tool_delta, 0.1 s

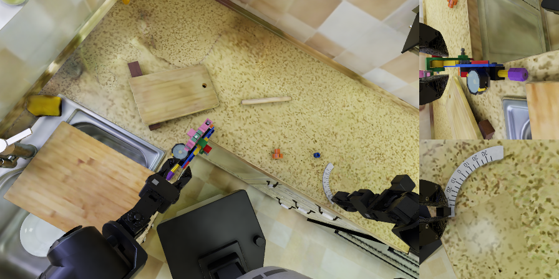R 606 775 -72, 0 100 0, 62 0 -79, 13. L 11 652 49, 41 72 56, -80 -2 60, 28. Camera 799, 14 97 19, 99 -14 0

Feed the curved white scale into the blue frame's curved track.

R500500500500500500487 L502498506500500500499
